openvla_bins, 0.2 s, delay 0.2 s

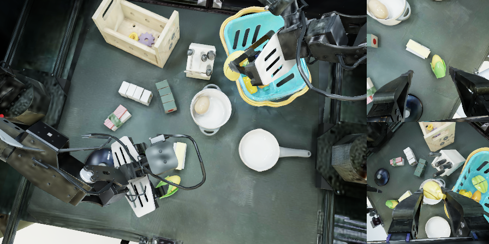R 109 -122 465, -57 -10 82, 69 -61 40, 29. L -58 115 543, 45 7 89, 41 87 -28, 67. Camera 699, 0 -20 -98

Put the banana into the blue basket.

134 120 134 120 136 137 0 127 138 136 124 115 120 253
